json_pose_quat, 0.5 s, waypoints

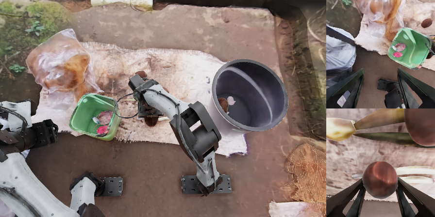R 303 3 29, 0 -1 -100, 6 -100 1, 61. L 173 331 266, 44 9 -89, 21 -98 1, 73. Camera 22 -28 850, 35 -3 -94, -2 -100 2
{"right": {"position": [0.303, 0.003, 0.029], "rotation": [0.004, 1.000, 0.028, 0.000], "gripper": 0.061}, "left": {"position": [0.173, 0.331, 0.266], "rotation": [0.022, -0.967, -0.105, -0.230], "gripper": 0.073}}

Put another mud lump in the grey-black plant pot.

{"right": {"position": [0.285, -0.045, 0.152], "rotation": [-0.006, 1.000, -0.012, 0.021], "gripper": 0.021}}
